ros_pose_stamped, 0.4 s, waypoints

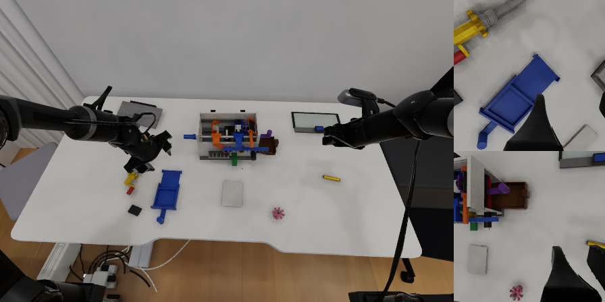R 373 -269 206, 38 25 -89, 6 -97 -25, 29. L 352 209 121, 24 -11 -97, 67 -70 24, 58. Camera 22 -2 684, 54 2 -84, 3 -100 0
right_pose: {position: {x: 0.3727, y: -0.2695, z: 0.2059}, orientation: {x: -0.972, y: -0.002, z: -0.197, w: 0.130}}
right_gripper: {position: 0.0293}
left_pose: {position: {x: 0.3523, y: 0.2090, z: 0.1206}, orientation: {x: 0.917, y: 0.376, z: 0.091, w: 0.096}}
left_gripper: {position: 0.0578}

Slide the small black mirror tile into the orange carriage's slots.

right_pose: {position: {x: 0.3687, y: -0.2704, z: 0.2047}, orientation: {x: -0.973, y: 0.003, z: -0.191, w: 0.132}}
right_gripper: {position: 0.0280}
left_pose: {position: {x: 0.3053, y: 0.2379, z: 0.0970}, orientation: {x: 0.979, y: 0.129, z: 0.150, w: 0.054}}
left_gripper: {position: 0.0576}
